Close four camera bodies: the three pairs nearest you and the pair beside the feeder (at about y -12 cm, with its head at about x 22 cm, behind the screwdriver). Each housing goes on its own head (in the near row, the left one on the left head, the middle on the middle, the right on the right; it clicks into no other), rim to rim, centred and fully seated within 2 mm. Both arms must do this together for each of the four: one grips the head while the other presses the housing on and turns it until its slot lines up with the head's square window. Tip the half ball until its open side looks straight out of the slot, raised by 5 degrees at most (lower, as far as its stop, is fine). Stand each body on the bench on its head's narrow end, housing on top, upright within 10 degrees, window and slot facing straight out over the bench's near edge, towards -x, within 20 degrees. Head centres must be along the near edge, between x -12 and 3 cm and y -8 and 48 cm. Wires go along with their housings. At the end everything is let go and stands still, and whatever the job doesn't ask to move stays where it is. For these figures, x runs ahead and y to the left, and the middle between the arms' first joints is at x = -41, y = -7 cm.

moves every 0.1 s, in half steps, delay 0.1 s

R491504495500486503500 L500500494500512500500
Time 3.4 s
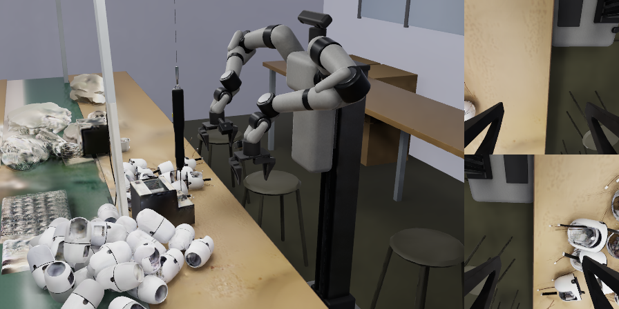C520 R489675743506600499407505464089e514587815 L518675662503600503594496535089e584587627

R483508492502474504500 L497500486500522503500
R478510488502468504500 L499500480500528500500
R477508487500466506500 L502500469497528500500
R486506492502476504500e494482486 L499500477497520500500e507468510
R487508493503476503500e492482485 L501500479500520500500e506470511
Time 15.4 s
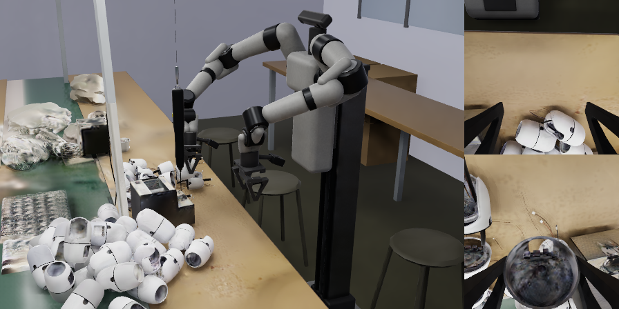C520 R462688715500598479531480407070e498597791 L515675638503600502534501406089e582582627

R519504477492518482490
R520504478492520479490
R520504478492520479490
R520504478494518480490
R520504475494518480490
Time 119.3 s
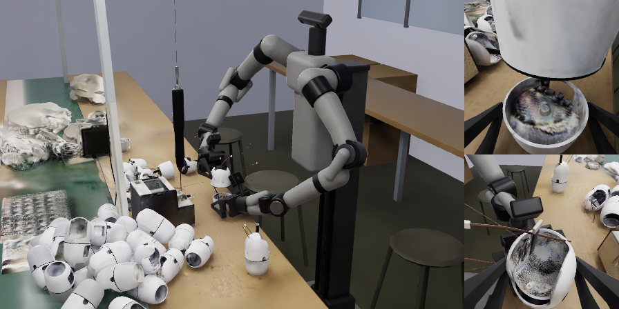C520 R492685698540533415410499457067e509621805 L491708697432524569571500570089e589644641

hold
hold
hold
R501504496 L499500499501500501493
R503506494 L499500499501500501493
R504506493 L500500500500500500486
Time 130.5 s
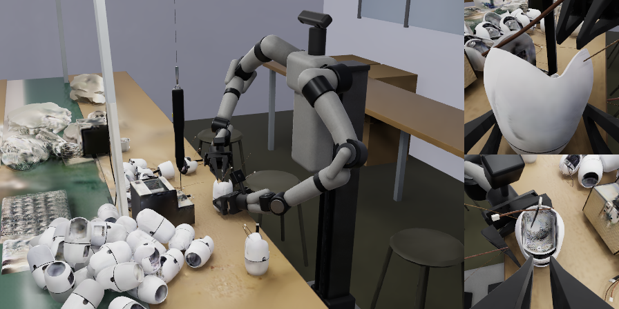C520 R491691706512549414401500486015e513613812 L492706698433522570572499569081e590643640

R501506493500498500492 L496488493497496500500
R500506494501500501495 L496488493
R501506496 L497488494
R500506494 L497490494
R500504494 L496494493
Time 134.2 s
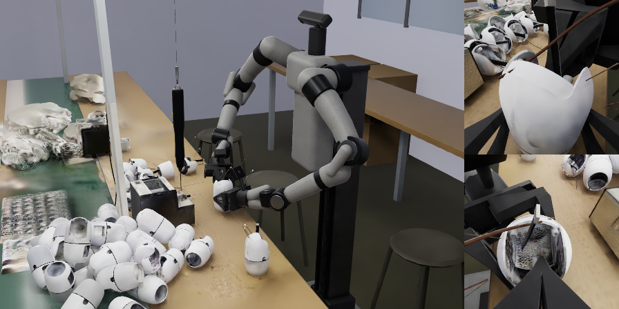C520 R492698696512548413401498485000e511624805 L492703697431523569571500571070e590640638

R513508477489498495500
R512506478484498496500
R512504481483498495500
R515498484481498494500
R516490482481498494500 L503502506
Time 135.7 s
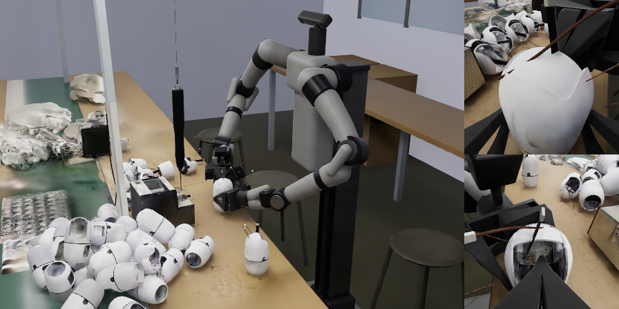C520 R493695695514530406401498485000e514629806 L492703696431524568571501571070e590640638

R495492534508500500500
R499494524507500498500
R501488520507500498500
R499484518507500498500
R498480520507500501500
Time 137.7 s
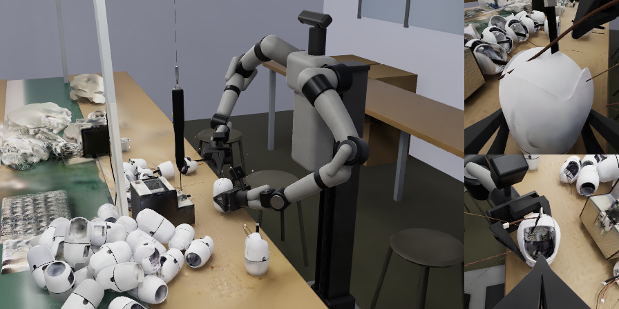C520 R491686707513547413401498484000e514610814 L492703696431523568571500571070e590640638

R503490508504500498500
R503490508
R503492506
R503496503
R504498501
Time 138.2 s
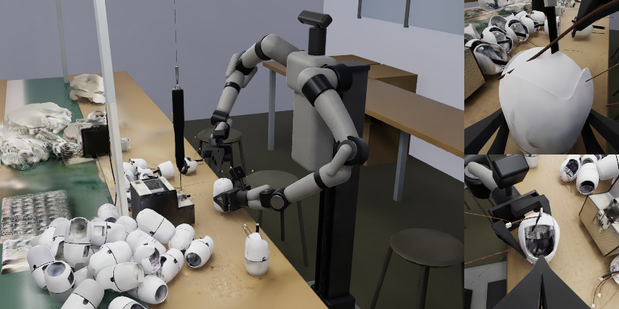C520 R490685709513549414401498484000e514608815 L492703696431523568571500571070e590640638

R504498501
R504498501
R504498501
hold
hold
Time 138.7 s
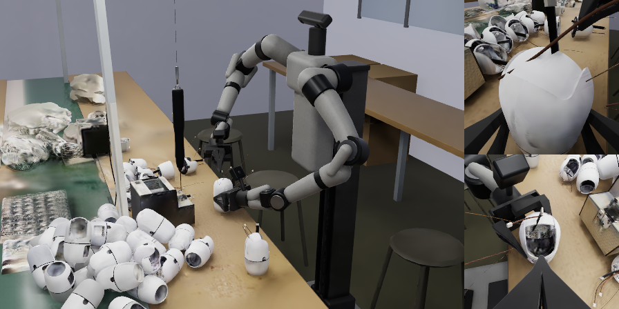C520 R491684709513549414401499485000e514608815 L492703696431523568571500571070e590640638

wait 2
R493500510503494506540 L500500500500500500521
R485500519505488513540 L500498500500500500521
R480502525506484517540 L500498500500500500516
R474502528506484517540 L496498499
R475502526506484517540 L496498499
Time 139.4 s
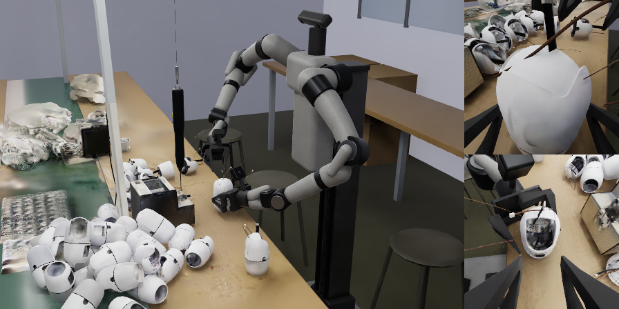C520 R489684712516553417403493477049e514606815 L492703697431524569571500571089e590640638

R475502526506484517534
R478502523505486515518
R480502522505488513506 L508494491
R482502522505488513500 L515490484
R481502520505488513500 L522488479
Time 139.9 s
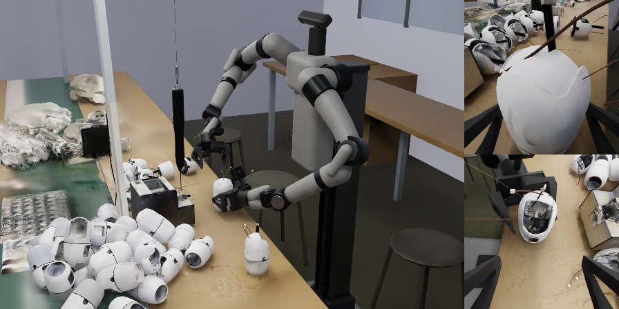C520 R485685717520558421408484465089e514604815 L493703696431524569571500571089e590639638

R481502520505488513500 L522488479
R480502522505488513500 L522486482
R486502515503490508500 L515490490
R484502518505490510500 L512486493497504494500
R482502522505486513500 L510478493490506490500
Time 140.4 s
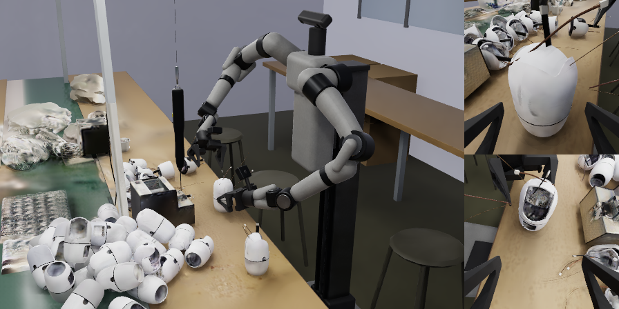C520 R482685721522562425413478457089e513602815 L497700692432525569571501570089e593634634

R477502525506484517500 L508474486485506489500
R477502525506486517500 L505476483485504489500
R480502525506484514500 L507482487487504488500
R478502526506484514500 L501482490485504486500
R475502526506484517500 L498480490484506488500
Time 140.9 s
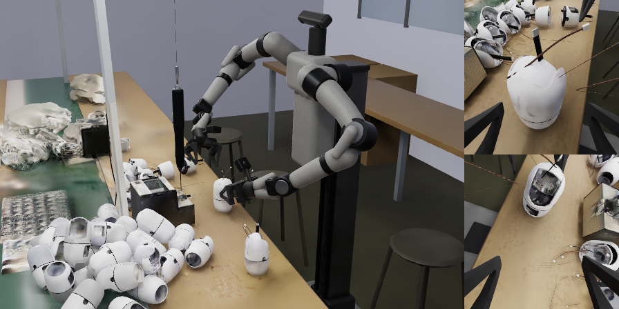C520 R477685727523568430422470445089e513601815 L499695691439538570576501565089e592623629

R481502523505484515500 L498478493485506489500
R480502525506486514500 L500480494485504489500
R478502523506484514500 L501482499485506486500
R478502523505482515500 L500480500485506486500
R480502522505484515500 L498480496485506489500
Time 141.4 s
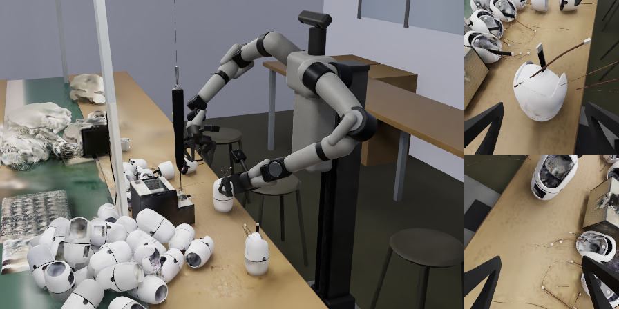C520 R472685733523574437434464434089e512600815 L499691689447553566579502562089e590615626

R482504519506486514500 L500484497485506489500
R481502520506484514500 L500486500487506488500
R477500522505482515500 L500484503487508488500
R479502519503484514500 L499482504485506489500
R481504520506486514500 L497484506485506489500
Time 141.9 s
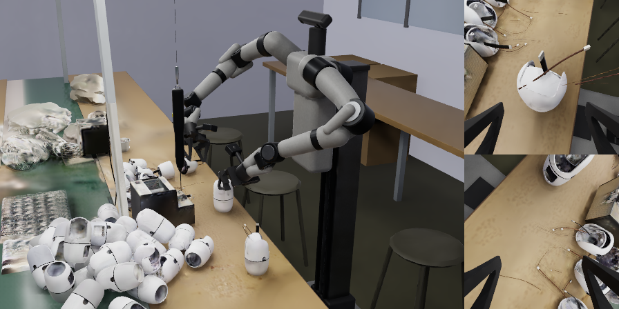C520 R468685739521579443447460425089e512600815 L499688688457567560582502557089e588609625

R481504520506484514500 L496484510487508491500
R477500522505484515500 L495486509484508491500
R479500519503486514500 L496486507486508492500e472482501
R482502519505484513500 L496486510486508492500e468480503
R478502518505484515500 L492488503484506491500
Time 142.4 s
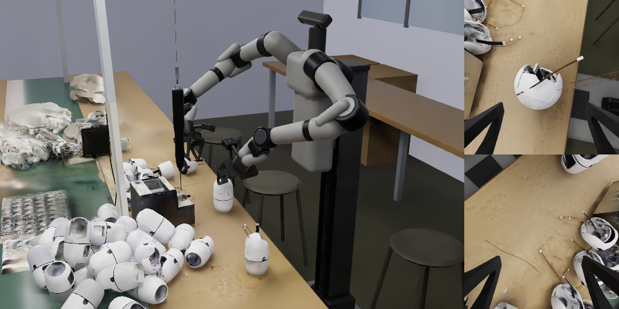C520 R464686745519584450462459417089e511600814 L499685690466577554585501552089e583607625

R477500519505484515500 L490490502483506489500
R479500516503486514500 L496492507484506491500
R478500518503486514500 L495492509486508492500
R478500518503484514500 L493494507483508492500
R479502519503484514500 L493492510483508492500
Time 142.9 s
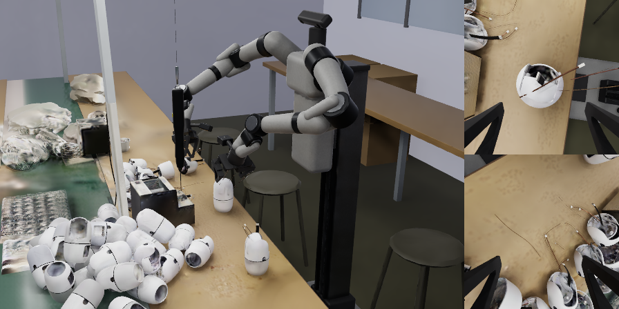C520 R459686750515589456478460411089e510601813 L498683690476587543588501547089e575605627

R482504516502486513500 L493494507484506491500e458486510
R484502518502486513500 L495496506483506492500e457484511
R484506520505484513500 L492494506483506492500
R482506522505484513500 L493492510483508492500
R484504518503486511500 L495496506483508492500
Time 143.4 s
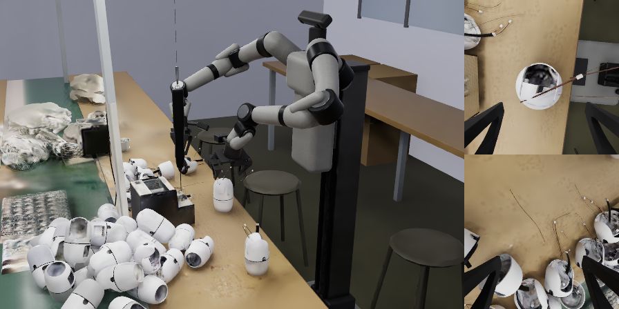C520 R453685756509592462496462408089e509601813 L497682692485594531591501542089e566604629

R485506519503486511500 L495496506483508492500
R484506520505486513500 L493498507481506494500
R484506520505484513500 L493498507481506494500
R486506517503484511500 L495498509484508493500
R486504515503484511500 L495498506483508495500
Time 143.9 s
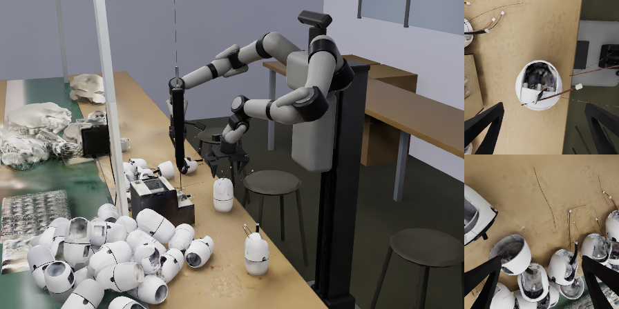C520 R448685762502594467511467406089e509602813 L496682694493598518593500537089e556602634

R488506513503484511500 L495500506481506494500
R488504513503484511500 L496500510481506494500
R491506513502486510500 L495498509483506495500
R495506509500490506500 L496498504489506498500
R496506510503492506500 L496500502489504498500
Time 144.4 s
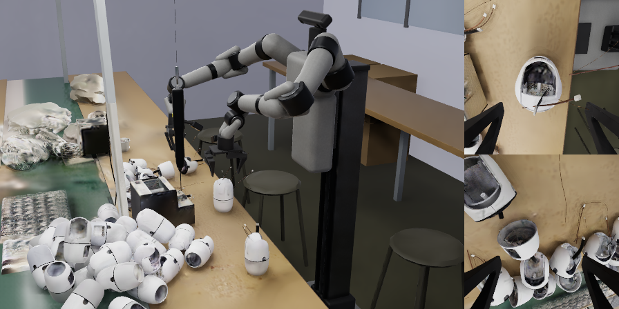C520 R444685766496595470525472407089e509604814 L495682696498600505595500531089e547600640

R495506511503490506500 L499502501487504496500
R490504510502490507500 L497502506487504496500
R491506513502492507500 L497500506489504498500e474478525
R495506509503492506500 L496500502489504498500e477476525
R496506510503492506500 L496498502490504499500
